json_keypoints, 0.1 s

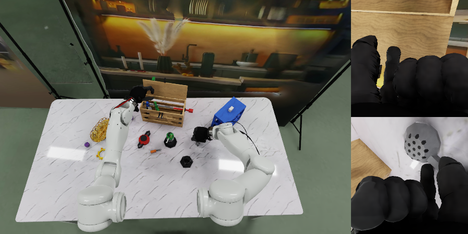R 464 -217 13, -3 -2 -100, -42 -91 3, 15, tips 5 -133 189, 6 -170 191, 10 -130 121, 20 -128 110, 29 -125 98. L 650 58 245, 9 -76 -65, 100 4 9, 21, tips -39 140 182, -36 180 182, -16 137 116, -2 136 108, 9 134 100. Camera -108 -41 1298, 50 -2 -87, -4 -100 0
{"right": {"points": [467.8, -215.2, 132.9, 471.4, -201.2, 12.5, 456.6, -232.9, 13.5], "thumb": [4.9, -133.3, 188.9], "index": [6.4, -169.7, 191.0], "middle": [10.1, -129.8, 121.1], "ring": [20.2, -127.7, 110.4], "little": [28.8, -125.0, 97.9]}, "left": {"points": [639.9, 149.1, 322.7, 670.6, 59.3, 246.6, 630.1, 57.7, 243.0], "thumb": [-38.9, 140.4, 182.0], "index": [-36.2, 180.0, 182.1], "middle": [-16.1, 136.5, 116.2], "ring": [-1.9, 136.2, 108.0], "little": [9.5, 133.9, 100.1]}}

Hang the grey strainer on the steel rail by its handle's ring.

{"right": {"points": [466.4, -216.0, 130.6, 469.4, -203.7, 10.2, 455.9, -232.1, 11.1]}, "left": {"points": [639.8, 149.1, 322.8, 672.2, 59.2, 246.9, 628.4, 57.5, 243.0], "thumb": [-38.8, 140.4, 182.0], "index": [-36.2, 179.9, 182.1]}}
